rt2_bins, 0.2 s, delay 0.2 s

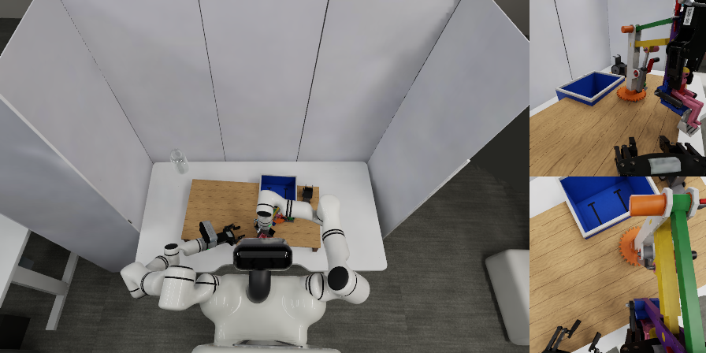R 284 -16 193, 3 -1 -100, -48 -88 0, 32. L 310 100 129, 42 -79 -45, -88 -47 0, 41. Camera -162 13 1510, 48 -2 -87, -1 -100 2

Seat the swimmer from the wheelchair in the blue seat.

0 129 127 126 128 128 128 255 128 128 128 128 128 128 83
